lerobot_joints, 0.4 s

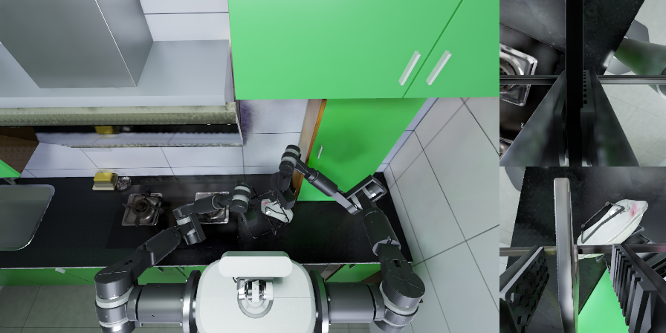R joints -24 84 38 -92 62 123 -46, 435 -120 343, 1 1 -100, 91 42 1, 40. L joints -135 -108 158 -106 -49 130 -35, 358 36 342, 0 0 -100, -91 -42 0, 5. Camera -94 2 1419, 56 1 -83, 0 -100 -2
{"right_j1.pos": -23.8, "right_j2.pos": 84.1, "right_j3.pos": 38.3, "right_j4.pos": -91.7, "right_j5.pos": 62.2, "right_j6.pos": 122.7, "right_j7.pos": -45.9, "right_grip.pos": 50, "left_j1.pos": -135.5, "left_j2.pos": -107.9, "left_j3.pos": 157.8, "left_j4.pos": -106.3, "left_j5.pos": -49.0, "left_j6.pos": 129.6, "left_j7.pos": -35.1, "left_grip.pos": 6}

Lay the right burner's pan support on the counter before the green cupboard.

{"right_j1.pos": -23.8, "right_j2.pos": 84.1, "right_j3.pos": 38.3, "right_j4.pos": -91.7, "right_j5.pos": 62.2, "right_j6.pos": 122.7, "right_j7.pos": -45.9, "right_grip.pos": 50, "left_j1.pos": -136.5, "left_j2.pos": -107.6, "left_j3.pos": 157.9, "left_j4.pos": -106.3, "left_j5.pos": -50.0, "left_j6.pos": 129.5, "left_j7.pos": -35.5, "left_grip.pos": 0}
